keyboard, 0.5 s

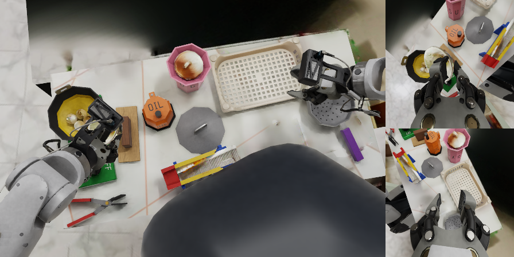R 240 801 282, -72 67 18, 24 0 97, 43. L -185 814 160, 32 77 55, 78 11 -61, 11. Camera 1011, 0 98 21, 100 0 0

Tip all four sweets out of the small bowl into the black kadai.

L> d19 f18 s59 i1 e18 j10 x11
